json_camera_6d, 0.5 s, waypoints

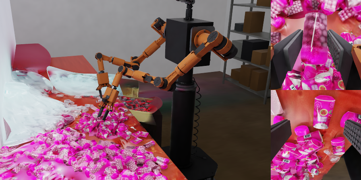R -229 56 2242, 15 98 10, 83 -18 53, 71. L -209 169 1781, -38 92 -7, -76 -26 59, 35. Camera 910, 0 -94 -34
{"right": {"position": [-0.229, 0.056, 2.242], "rotation": [-0.540, 0.002, 0.842, 0.828, -0.181, 0.531], "gripper": 0.071}, "left": {"position": [-0.209, 0.169, 1.781], "rotation": [-0.526, -0.278, -0.804, -0.763, -0.264, 0.590], "gripper": 0.035}}

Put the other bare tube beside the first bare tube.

{"right": {"position": [-0.228, 0.057, 2.246], "rotation": [-0.535, -0.003, 0.845, 0.830, -0.186, 0.525], "gripper": 0.072}, "left": {"position": [-0.034, 0.244, 1.729], "rotation": [-0.069, -0.165, -0.984, -0.993, -0.084, 0.083], "gripper": 0.025}}
